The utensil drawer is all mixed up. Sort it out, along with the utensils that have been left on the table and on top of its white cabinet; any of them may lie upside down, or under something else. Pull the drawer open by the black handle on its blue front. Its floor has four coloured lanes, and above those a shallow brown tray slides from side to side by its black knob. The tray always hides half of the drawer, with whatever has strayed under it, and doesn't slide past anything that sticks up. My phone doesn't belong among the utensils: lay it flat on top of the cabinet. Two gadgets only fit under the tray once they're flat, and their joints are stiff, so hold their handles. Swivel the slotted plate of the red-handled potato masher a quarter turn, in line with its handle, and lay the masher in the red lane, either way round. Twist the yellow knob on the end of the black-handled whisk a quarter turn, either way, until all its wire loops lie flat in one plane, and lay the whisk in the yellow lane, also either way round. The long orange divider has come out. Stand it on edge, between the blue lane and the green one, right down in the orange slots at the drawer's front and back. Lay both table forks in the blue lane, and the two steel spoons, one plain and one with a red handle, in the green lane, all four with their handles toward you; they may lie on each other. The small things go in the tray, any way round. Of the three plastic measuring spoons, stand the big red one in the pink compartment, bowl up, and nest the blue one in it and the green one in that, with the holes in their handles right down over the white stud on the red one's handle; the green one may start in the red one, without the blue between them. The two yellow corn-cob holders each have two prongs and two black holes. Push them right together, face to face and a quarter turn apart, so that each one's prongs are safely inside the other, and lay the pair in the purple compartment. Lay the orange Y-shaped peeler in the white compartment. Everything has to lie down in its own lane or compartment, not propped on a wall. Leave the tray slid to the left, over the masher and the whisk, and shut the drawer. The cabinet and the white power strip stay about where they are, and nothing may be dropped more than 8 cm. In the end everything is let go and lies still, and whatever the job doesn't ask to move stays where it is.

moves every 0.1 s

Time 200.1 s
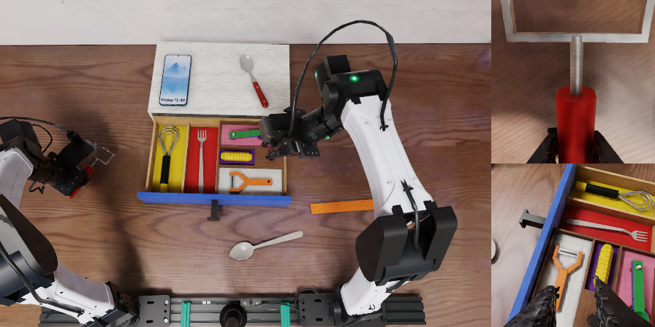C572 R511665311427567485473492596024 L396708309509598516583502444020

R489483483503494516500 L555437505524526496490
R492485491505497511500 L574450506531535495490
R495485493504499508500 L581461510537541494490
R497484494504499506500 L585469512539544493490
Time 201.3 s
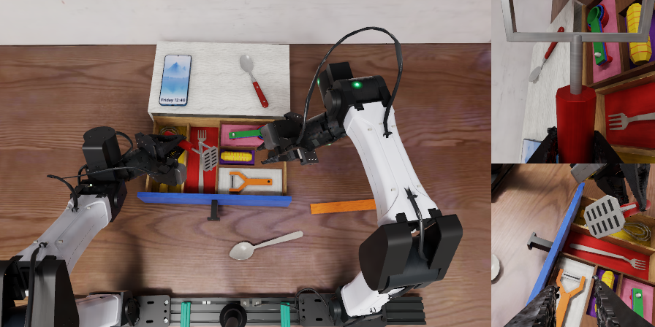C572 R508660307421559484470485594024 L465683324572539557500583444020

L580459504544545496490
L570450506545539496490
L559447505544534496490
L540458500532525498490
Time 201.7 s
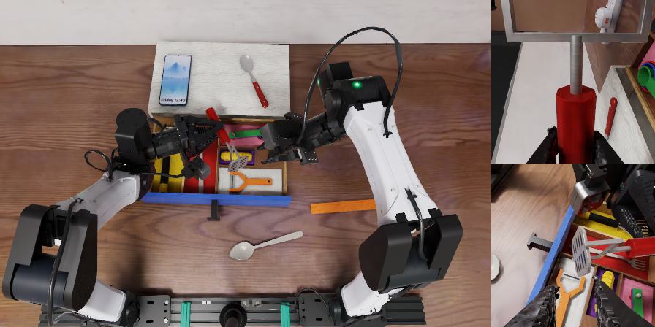C572 R508660307420559484470485594024 L489671329593513533489599493020

L527469498522517499490
L515477497515511499490
L509482498510507499490
L506485499507505499490
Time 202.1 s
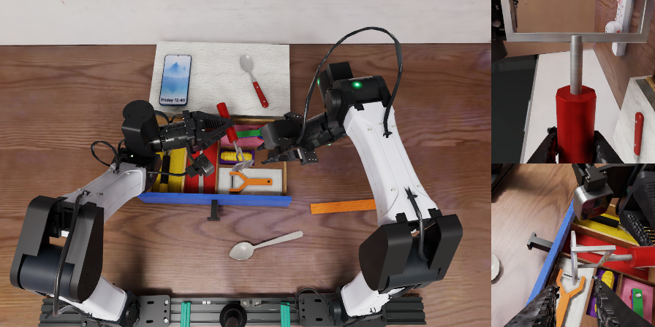C572 R508660307420559484470485594024 L493669328596510525489599504020

L505485500507504499490
L505485500506503499490
L505485501506503499490
L504487500505502499490
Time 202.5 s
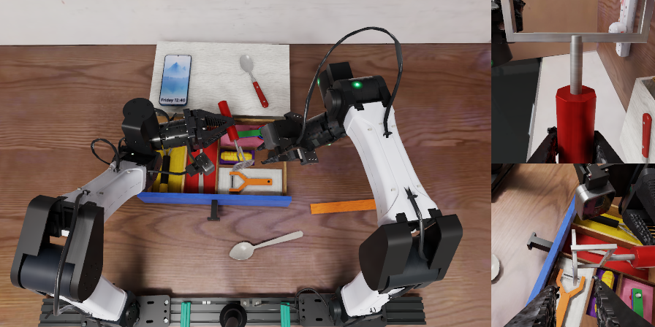C572 R508660307420559484470485594024 L494666328597509524489599508020

L503491499503502499490
L501495499
L500496500
L500498500
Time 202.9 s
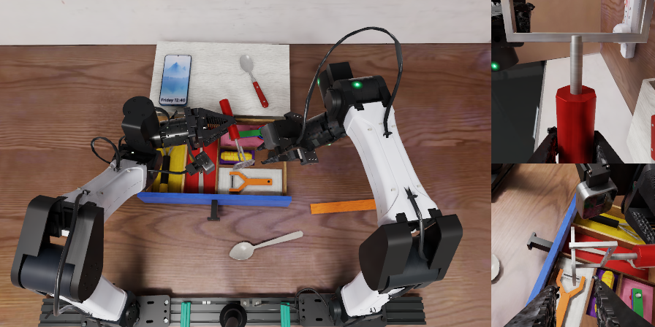C572 R508660307420559484470485594024 L494665328597508522490599510020

hold
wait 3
R496506496498499499500
R491511491496498499500
R487515491496499499500
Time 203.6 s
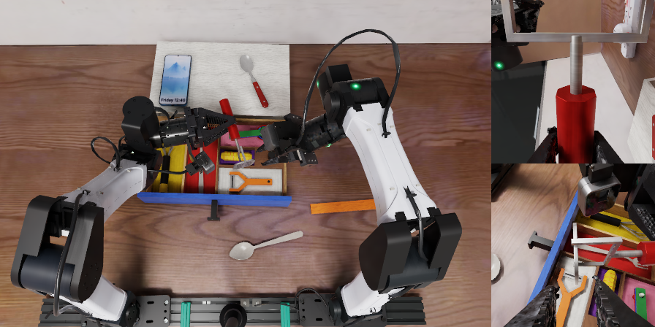C572 R508663307421559484470486594024 L494665328597508522490599510020

R483515492497500499500
R482510494497500499500
R483505495497501499500
R487501497499502500500
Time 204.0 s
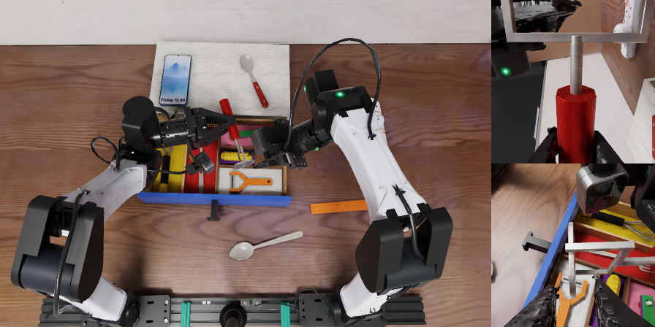C572 R504668307421559484470486594024 L494665328597508522490599510020

R490500497
R493496495
R494493495
R494493495
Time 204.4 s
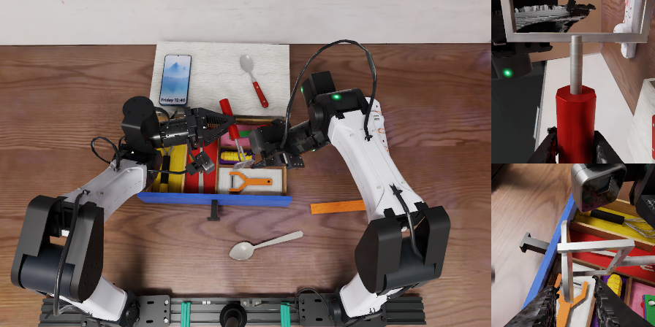C572 R503669307421559484472488595024 L494665328597508522490599510020

R494493495
R494493495
R494493495
R496493496
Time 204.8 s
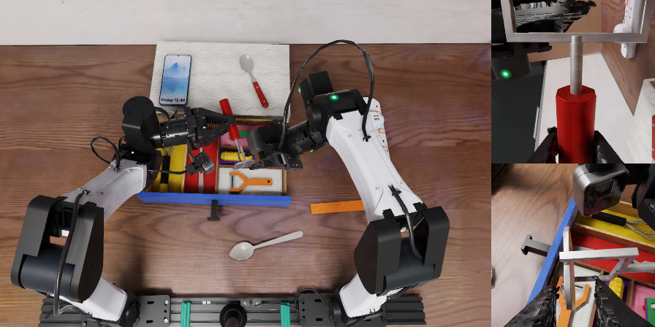C572 R502669307421559483471489595024 L494665328597508522490599510020

R498494497
R499496498
hold
hold
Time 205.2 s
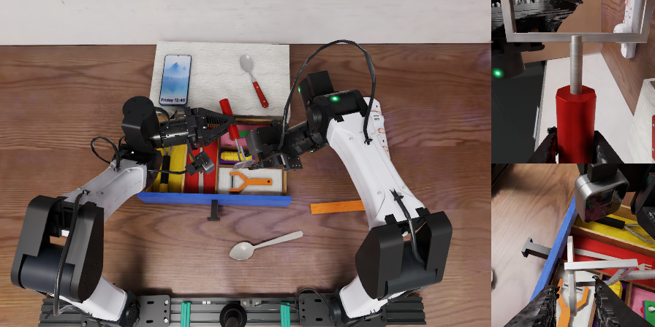C572 R502667306421559484471488595024 L494665328597508522490599510020

hold
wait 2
R500500500500500500476
R500500500500500500476
R500500500500500500495
